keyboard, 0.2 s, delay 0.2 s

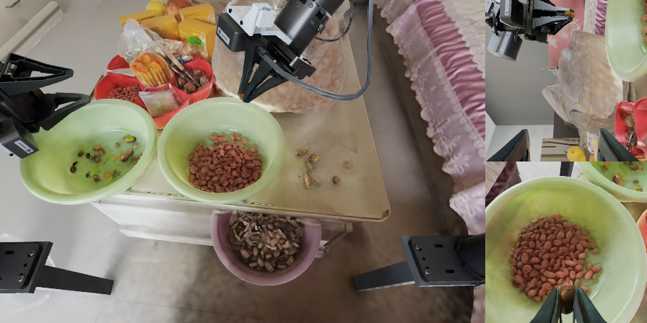R 11 259 291, -57 77 -28, -55 -11 82, 12. L -261 253 291, 97 0 25, 0 100 -1, 47. Camera 437, 1 85 53, 100 -1 0

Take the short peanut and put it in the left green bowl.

R> a23 r2 w4 k2 e2 j4 x2
